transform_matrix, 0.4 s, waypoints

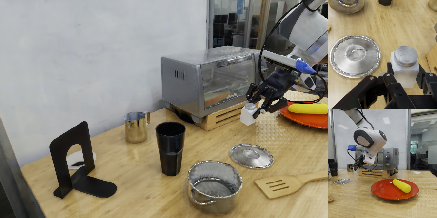R 614 -60 96, 21 75 -62, 98 -15 14, 36. Camera 299 560 396, 71 -58 -41, -64 -77 -2
matrix: -0.013 0.977 0.211 0.614 0.638 -0.155 0.755 -0.060 0.770 0.145 -0.621 0.096; gripper: 0.036

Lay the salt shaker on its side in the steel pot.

matrix: -0.277 0.951 0.134 0.587 0.802 0.153 0.577 0.006 0.529 0.267 -0.806 0.103; gripper: 0.000
